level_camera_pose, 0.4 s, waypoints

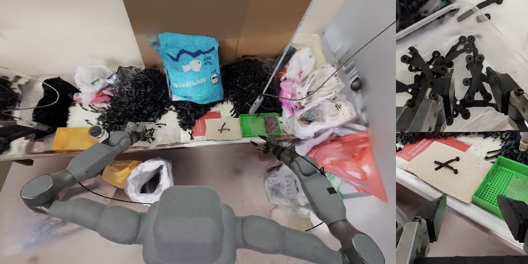R 339 1048 410, -47 59 65, 81 0 58, 59. L -292 1162 482, 21 87 45, 91 0 -41, 35. Camera 1203, 1 92 40, 100 -2 0
R585762353453559565581500558059 L427791370521587545591500459035

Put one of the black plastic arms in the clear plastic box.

R585762352453559566581500558060 L435778371521587546591500459034
